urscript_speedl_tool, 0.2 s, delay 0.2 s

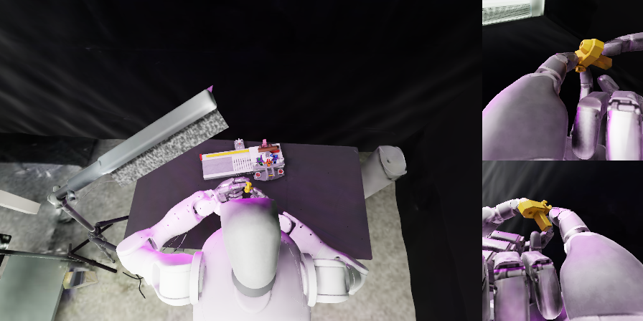R 37 1080 343, -45 -83 33, 77 -55 -33, 30, tips -45 -76 198, -44 -115 199, -26 -79 97, -5 -80 91, 14 -85 82. L 17 1053 359, 78 -62 -10, 58 65 50, 12, tips -39 91 189, -39 113 191, -22 83 95, -3 85 90, 15 90 78. Camera 1301, -1 91 40, 100 1 0

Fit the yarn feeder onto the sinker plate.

speedl(in_tool([0.001, 0.001, -0.001, 0.01, 0.00, 0.01]), a=5) # right
rq_move(255) # right
set_thumb([0.000, 0.000, 0.000]) # right
set_index([0.000, 0.000, 0.000]) # right
set_middle([0.000, 0.000, 0.000]) # right
set_ring([0.000, 0.000, 0.000]) # right
set_little([0.000, 0.000, 0.000]) # right
speedl(in_tool([0.000, 0.000, 0.000, 0.00, 0.00, 0.00]), a=5) # left
rq_move(167) # left
set_thumb([0.000, 0.000, 0.000]) # left
set_index([-0.002, 0.005, 0.002]) # left
set_middle([0.000, 0.000, 0.000]) # left
set_ring([0.000, 0.000, 0.000]) # left
set_little([0.000, 0.000, 0.000]) # left
